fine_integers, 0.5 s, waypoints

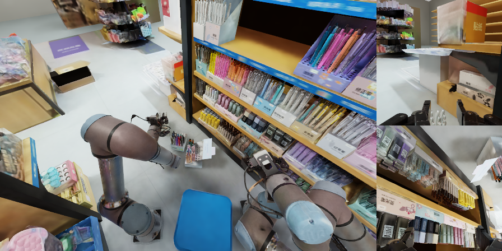R 150 -230 423, 86 -12 -50, 11 99 -5, 88. L 620 218 241, 97 -13 -22, -14 -99 0, 40. Camera -129 68 966, 65 -4 -76, -9 -100 -3
15049,-22982,42273,900,20906,-1193,8754,61956,21830,24062,23795,-1644,19100,3982

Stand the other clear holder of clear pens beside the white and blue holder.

15049,-22982,42273,902,20906,-1192,8760,55774,23321,17336,24608,26,19470,8756
